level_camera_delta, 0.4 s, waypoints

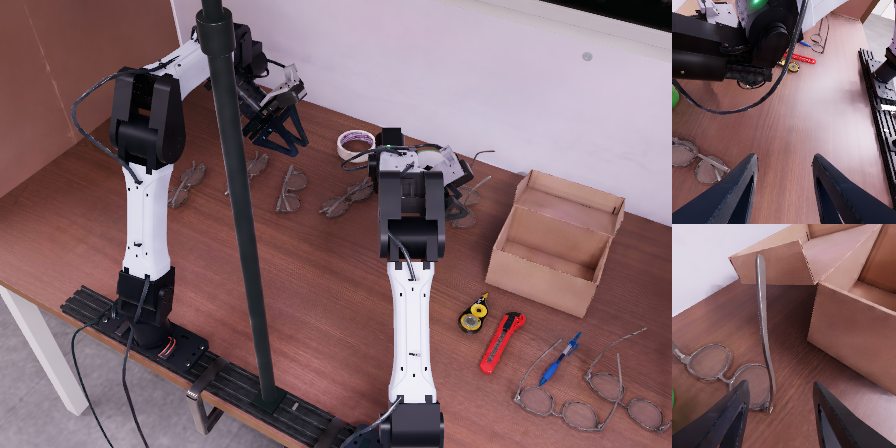R 243 933 958, 83 52 19, 20 3 -98, 45. L -72 770 945, 72 56 -41, -36 -20 -91, 39. Camera 1021, 0 72 70, 100 0 0

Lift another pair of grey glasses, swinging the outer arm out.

R443464510504488513500 L490500509500496500501
